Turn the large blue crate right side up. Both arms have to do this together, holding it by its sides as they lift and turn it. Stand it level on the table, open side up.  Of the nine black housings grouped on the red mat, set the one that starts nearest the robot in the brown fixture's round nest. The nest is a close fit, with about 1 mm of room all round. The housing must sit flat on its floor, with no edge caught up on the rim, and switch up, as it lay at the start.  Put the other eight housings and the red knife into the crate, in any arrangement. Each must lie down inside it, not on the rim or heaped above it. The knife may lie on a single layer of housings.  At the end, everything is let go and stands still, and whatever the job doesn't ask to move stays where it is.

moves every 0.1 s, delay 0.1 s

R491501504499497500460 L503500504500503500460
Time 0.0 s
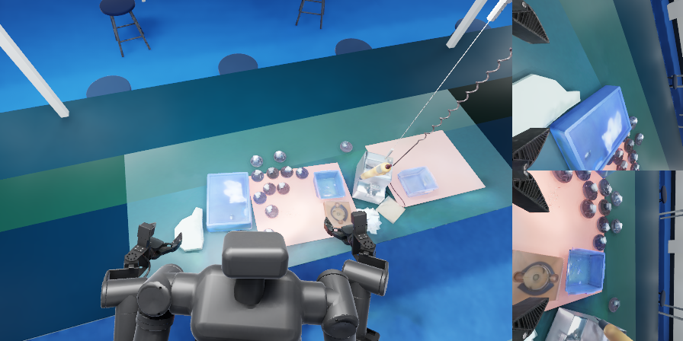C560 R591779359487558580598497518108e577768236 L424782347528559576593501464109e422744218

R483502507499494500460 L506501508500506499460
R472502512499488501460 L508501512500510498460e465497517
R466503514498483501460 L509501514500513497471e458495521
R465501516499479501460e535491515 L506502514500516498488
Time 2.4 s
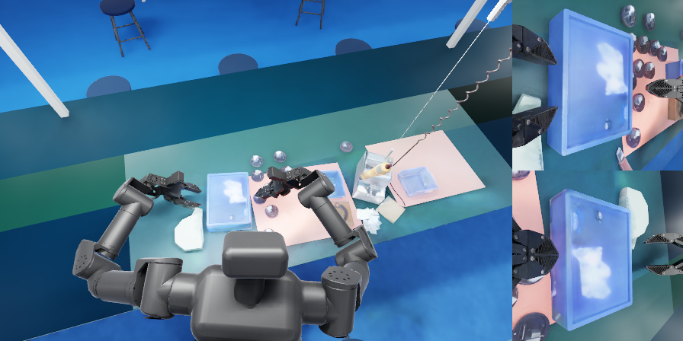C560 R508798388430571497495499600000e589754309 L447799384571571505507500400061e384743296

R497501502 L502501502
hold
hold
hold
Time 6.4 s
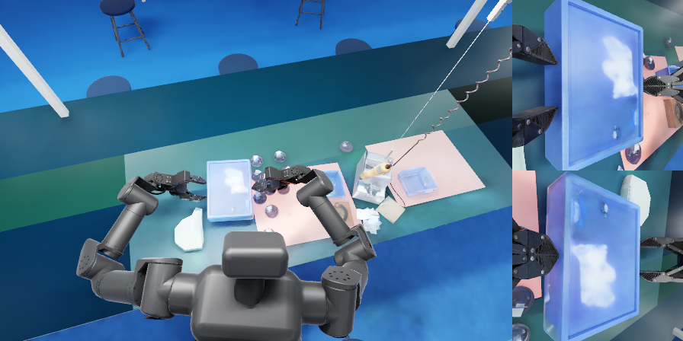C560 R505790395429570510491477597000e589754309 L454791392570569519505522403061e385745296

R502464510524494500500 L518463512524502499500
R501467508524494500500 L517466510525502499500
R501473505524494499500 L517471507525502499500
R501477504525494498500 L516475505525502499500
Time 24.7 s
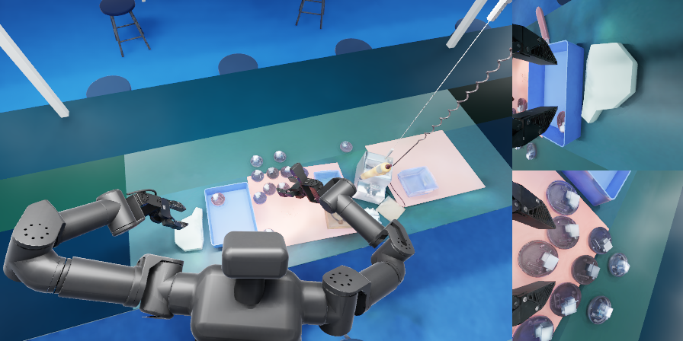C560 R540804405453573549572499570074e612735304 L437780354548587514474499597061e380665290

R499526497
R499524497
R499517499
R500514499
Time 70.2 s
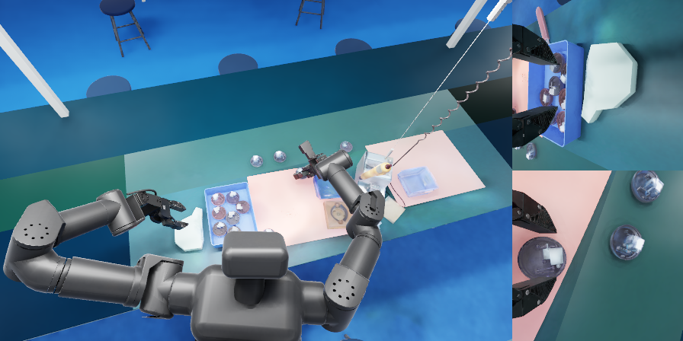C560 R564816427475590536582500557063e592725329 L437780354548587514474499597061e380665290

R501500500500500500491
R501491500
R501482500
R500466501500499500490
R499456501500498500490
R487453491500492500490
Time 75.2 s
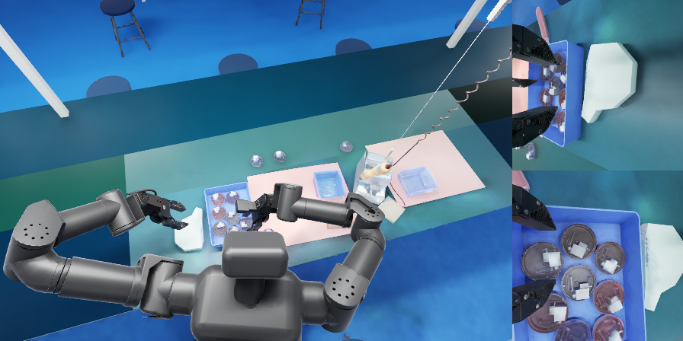C560 R495807357457590494486500599071e595728326 L437780354548587514474499597061e380665290

R521469491499515516500
R531486486498521514500
R532494484497523510500
R533501481496524502500
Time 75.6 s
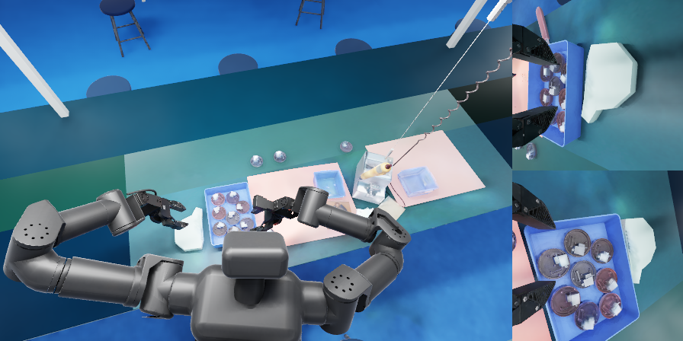C560 R504794354441580505510501599074e610730310 L437780354548587514474499597061e380665290

R535503483497525496500
R529510484499520492500
R527519487499517489500e495519489
R514523491499510493500e493518494
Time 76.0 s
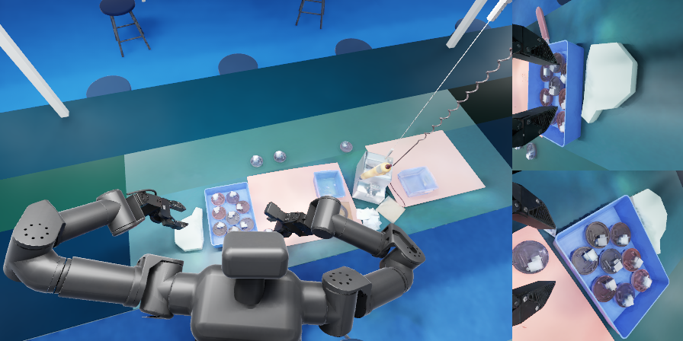C560 R518797349451585522542501591074e617733298 L437780354548587514474499597061e380665290

R501522496499504498500
R500514499
R498505499
hold
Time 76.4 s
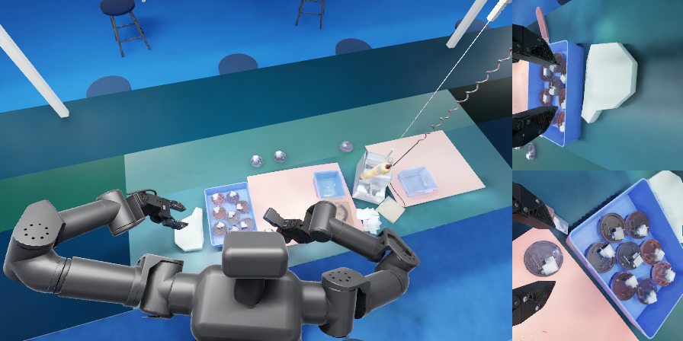C560 R520804347457587524547500588074e615738297 L437780354548587514474499597061e380665290

hold
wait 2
R500510500
R501520499
R501524495
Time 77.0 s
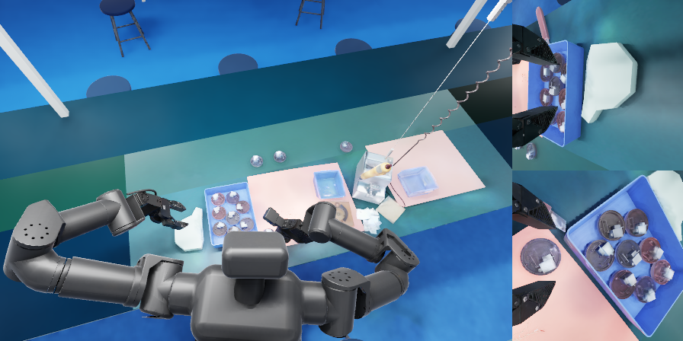C560 R520806348456586525548499588074e615738296 L437780354548587514474499597061e380665290

R500521497
R500515499
R499511500
R499506500500500500480
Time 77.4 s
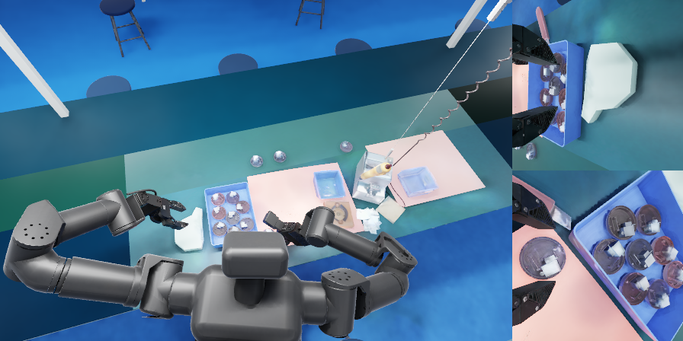C560 R520813347457587524548499588074e615740294 L437780354548587514474499597061e380665290

R499502499500500500480
R499500500500500500484
R499500500500500500492
R500500500500500500492
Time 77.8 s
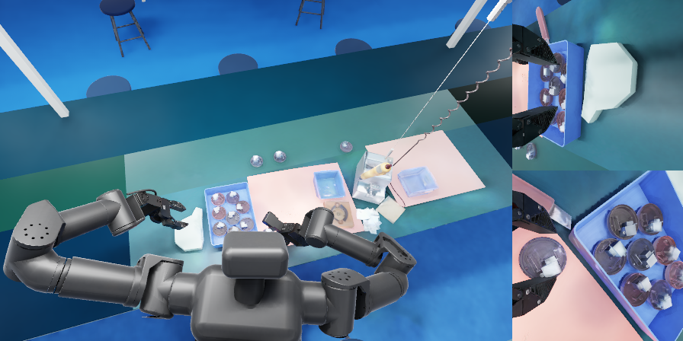C560 R520814347457587524548499588062e614740294 L437780354548587514474499597061e380665290

R501500499500500500492
R500492499
R500484499
R501473502
R502466504
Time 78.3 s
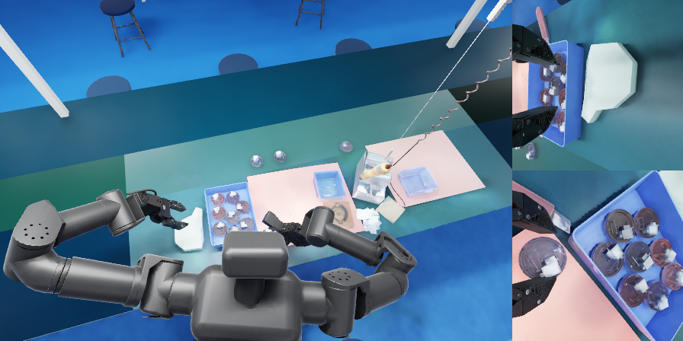C560 R520811346456587523548500588062e614740295 L437780354548587514474499597061e380665290

R501476505
R500490506
hold
hold
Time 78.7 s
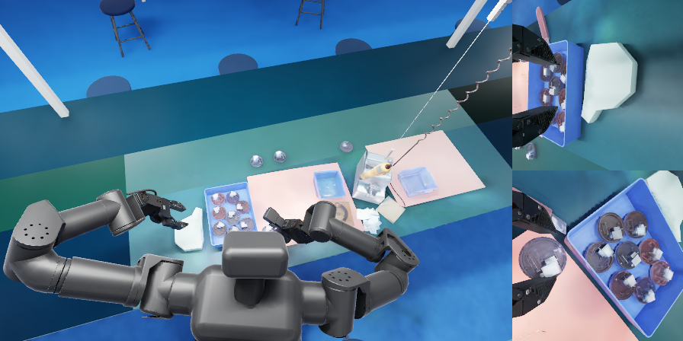C560 R520804347456587524548500588062e615738296 L437780354548587514474499597061e380665290

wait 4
R512494503500502500490 L509502496498497500494
R523488506500504500490 L518503491496494500494
R541483513500508499490 L531504484492490499495
R552482516500511500490 L538506481490486498500
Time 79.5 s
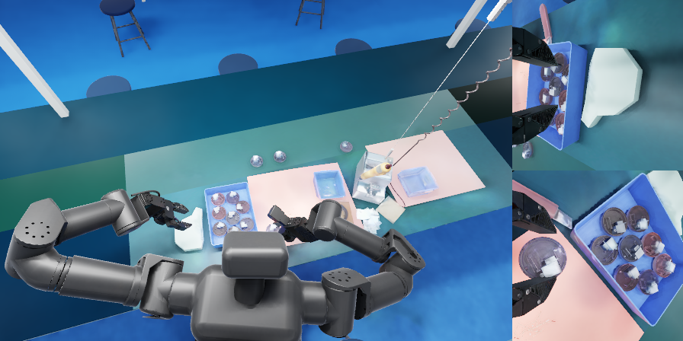C560 R526801349458587525551500586062e618734294 L441781353547587513467504594057e380665292

R559487519500514499490 L542506479488483498500
R560495516499515499490 L542506478486482498500
R559499515499515499490 L541506478485481498500
R560500515500515499490 L540507479485481499500
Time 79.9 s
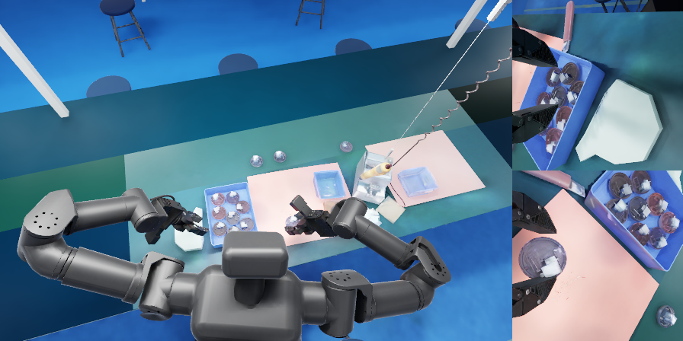C560 R548796356464588532566500575062e627721284 L457783346547588511443521579056e382668301

R559501514500515500490 L538507479484481500500
R560502514500515500490 L537507479484481500500
R561502514500515500490 L536507479484480501500
R561501514501514500490 L536507479484480502500
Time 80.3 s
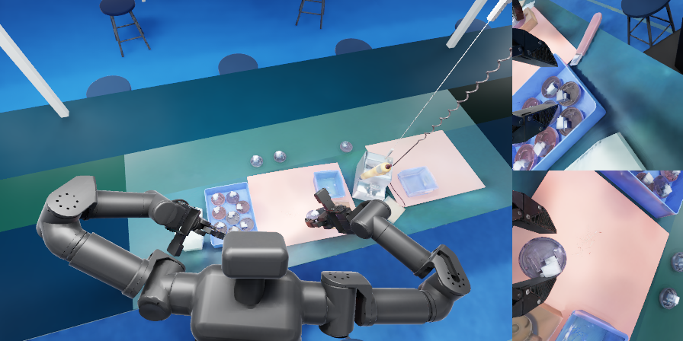C560 R568796362470588538579500562062e630712276 L471785340546589506425535556056e387669312

R556504513501512500490 L536508480484481503500
R551507511501509500490 L535508480484481504500
R540511508500506500490 L534509480484481506500
R534513507500505500490 L534509479484481507500
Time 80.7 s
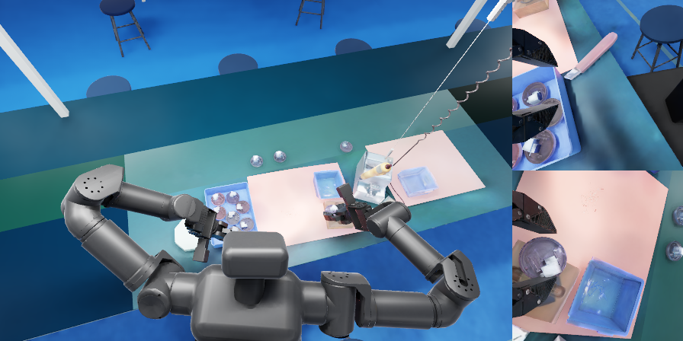C560 R590797369476587544588500548062e631705272 L485788333542591499411541521056e396672326

R522512505 L535509480484481507500
R515511503 L534510480484480508500
R506506501 L534512482485480509500
R501503500 L535513482486481510500
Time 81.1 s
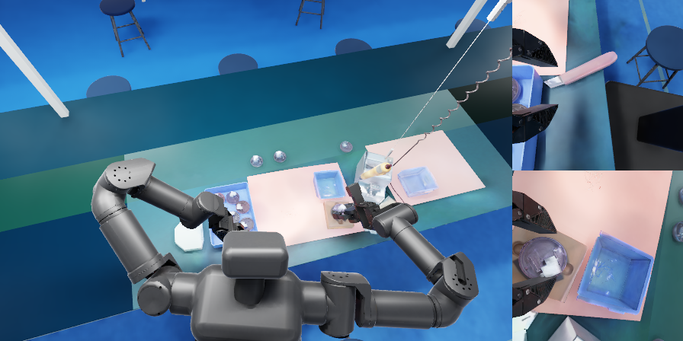C560 R601802372478587545590499544062e631706272 L500792326533594487407530479056e411679340

L535515482487482511500
L536517482487482511500
L532518484490485509500
L528518486492488507500
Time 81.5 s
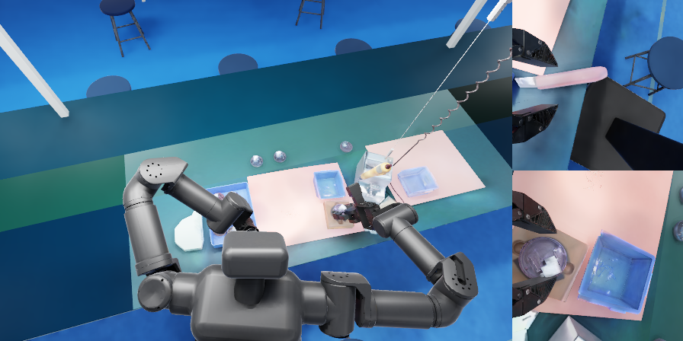C560 R601802372478587545590499544062e631706272 L513799320523595477413509451056e429690349

L521514490495491505500
L516511493497494503500
L509505496498497501500e505516501
L504502499e498511500
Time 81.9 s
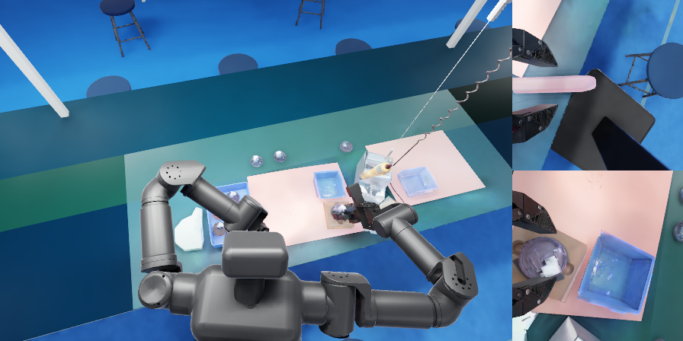C560 R601802372478587545590500544062e631706272 L520804316520594473419500441056e439698352

hold
hold
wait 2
R500503503504500501490 L500502501
R500506505507500503490 L500505500
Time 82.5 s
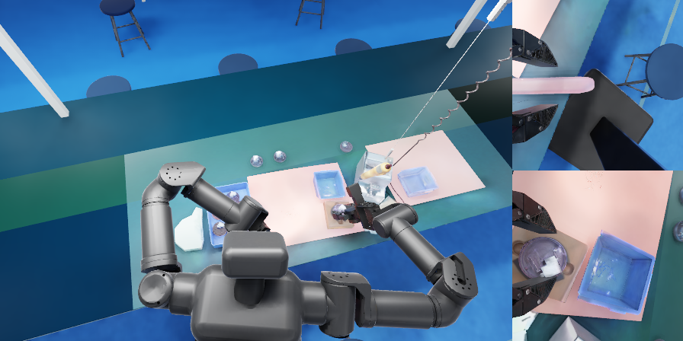C560 R600802372478586546589499545062e631706271 L521804316520594472420500441056e439701352

R502510499506500503490 L499508500
R503510496506500503490 L499511499
R502508495503500501490 L499513500e498516499
R503508495 L500514499e497518499
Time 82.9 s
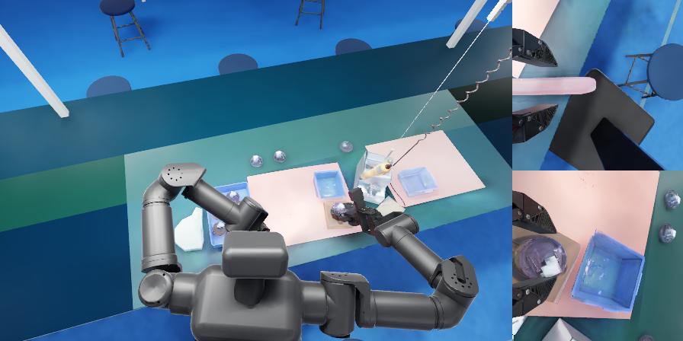C560 R600804373473580554589499545062e632704269 L521807316520594473420500441056e439703352

R502504497 L499513498
R502504495 L500511498
R502505496497500499490 L499511499
R501506499494500498490 L500511499
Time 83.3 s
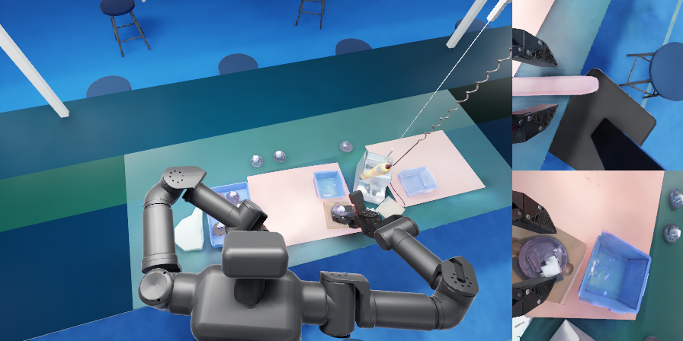C560 R601806372474580553589499545062e632705269 L521812316520594472420499440056e438709351

R501505500493500497490 L500510499e497514498
R502504499493500496490 L500508499e496514498
R503503501495500497490 L500505498
R504503503497500499490 L500503500
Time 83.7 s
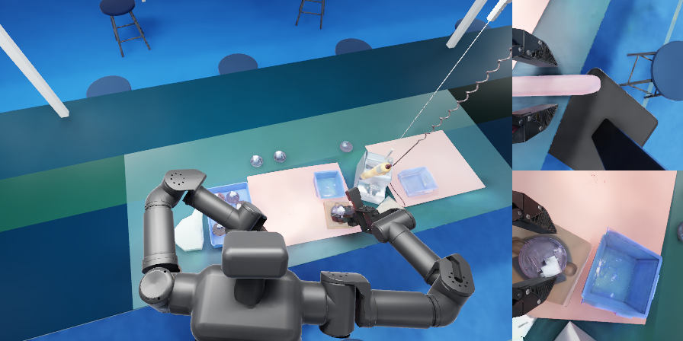C560 R601808372477585547589499545062e631708272 L521815316520594472420499441056e438712351

R501502503 L500502500500500500463
R498501504 L500501499500500500463
R498501501 L499493499500500500471
R497501498 L499485500500500500489e493499500
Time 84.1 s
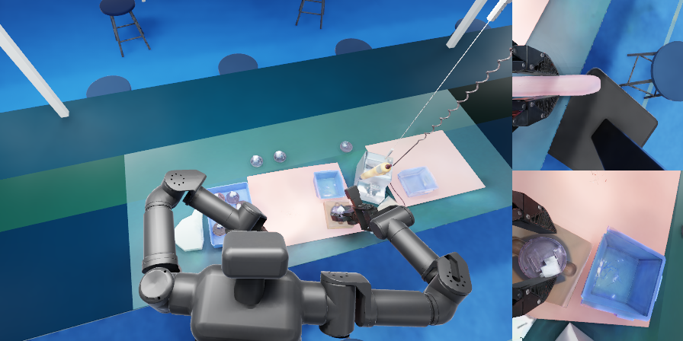C560 R601809372477587544589500545062e631710273 L521816316520594472420499440030e438713351

R499500498 L501471500500500500491e491493500
R501501499 L502463499500500499491
R501501499499500500518 L503474499500501499491
R501501499500501499518 L501490501
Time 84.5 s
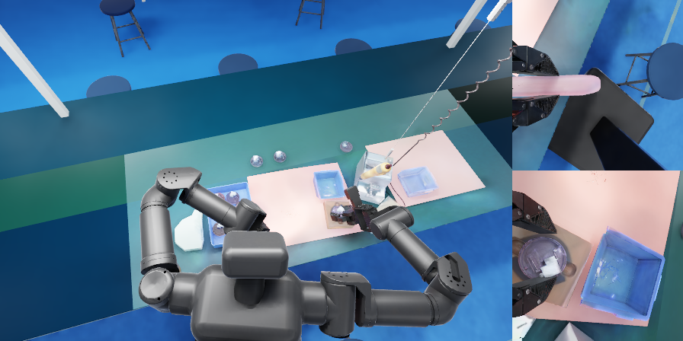C560 R601809372478587545589500545063e631710273 L521805316520594472420499440029e435710351

R501500499500500499515
R499500499500500500507
hold
hold
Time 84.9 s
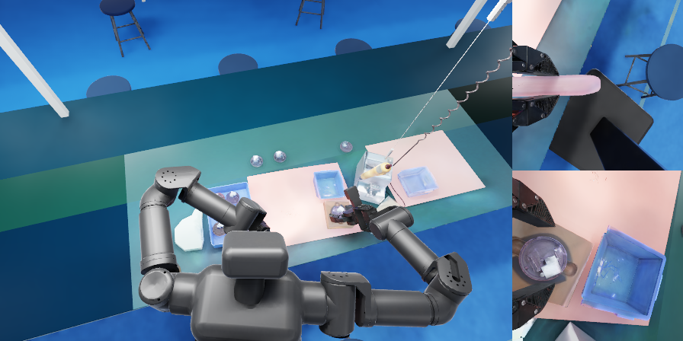C560 R601809372478587545589499545079e631710273 L521804316520594472420499440029e435709351

hold
hold
R500493500
R500486500
R502477501
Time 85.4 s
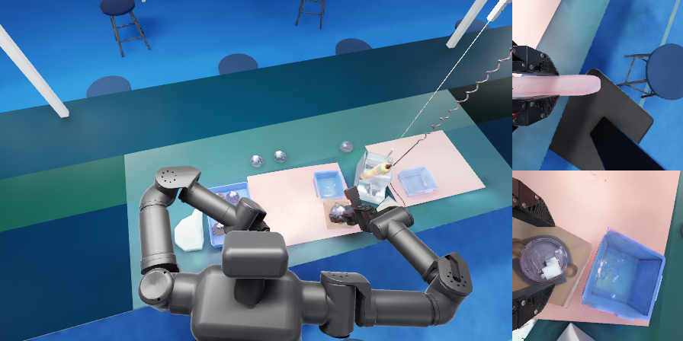C560 R600808372478587545590500545079e631709273 L521804316520594472420499441029e435709351

R502472501
R501481502
R501492502
hold
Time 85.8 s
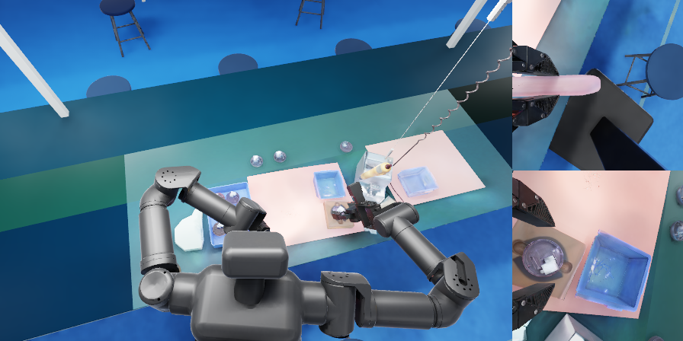C560 R601800372478587545590499544079e631705271 L521804316520594472420499441029e435709351

hold
R501490498501500501500 L503492496
R501480496503500502500 L506484491
R508474486507500503500 L503472499
R513477473509500504500 L496466510
